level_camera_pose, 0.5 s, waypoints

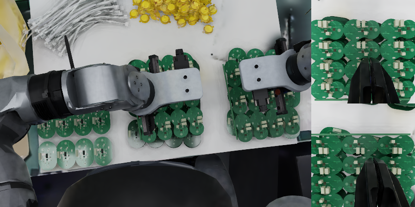R 172 672 130, -42 90 -7, -15 0 99, 0. L 25 669 108, 41 91 6, 14 0 -99, 0. Camera 726, 0 99 15, 100 0 0
R543668283458590493485500599000 L506667277541591506514500401000

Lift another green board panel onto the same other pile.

R553668282459591493486501599000 L515668277541591505514499401000
